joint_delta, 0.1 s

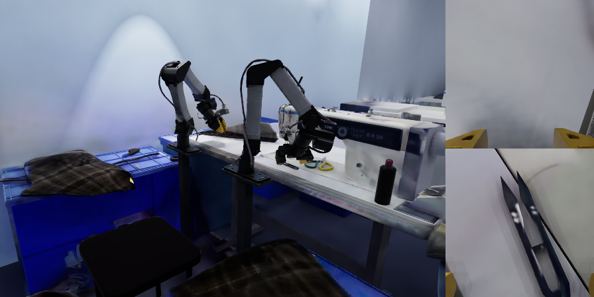R joints -48 91 40 -53 -37 -111, 197 -292 34, 32 55 -77, 86 -51 0, 83. L joints 19 72 34 -47 49 74, 216 174 84, 30 -69 -66, -86 -50 13, 39. Camera -728 -972 410, 61 74 -28, 77 -63 1

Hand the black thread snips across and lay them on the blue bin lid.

R500500501499501500501 L379457517451580582501
